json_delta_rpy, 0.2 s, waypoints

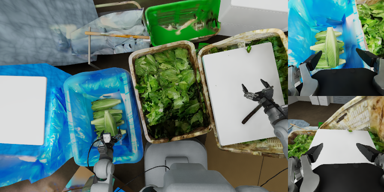R 544 -330 657, 78 22 -58, 27 -96 1, 100. L 253 473 498, 53 6 -84, 14 -99 1, 100. Camera 440 194 1684, 2 6 -100, 0 -100 -6

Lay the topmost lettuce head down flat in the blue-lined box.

{"left": {"position": {"x": -5.6, "y": 8.7, "z": -1.5}, "rotation": {"roll": 0.3, "pitch": 0.6, "yaw": 0.1}}}
